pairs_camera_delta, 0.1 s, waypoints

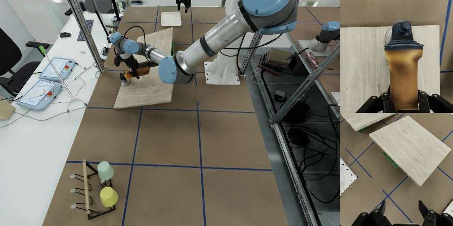R 106 -860 1462, -4 70 71, -67 -55 50, 83. L -232 -284 1283, 31 55 77, 8 -83 56, 55. Camera 1000, -1 -57 -82

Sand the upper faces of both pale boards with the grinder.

R: position x=+0 y=+0 z=+0 rotation rx=+0.0 ry=-0.1 rz=-0.1 grip=+1 | L: position x=-3 y=+29 z=-19 rotation rx=-0.2 ry=-0.5 rz=+1.1 grip=-40
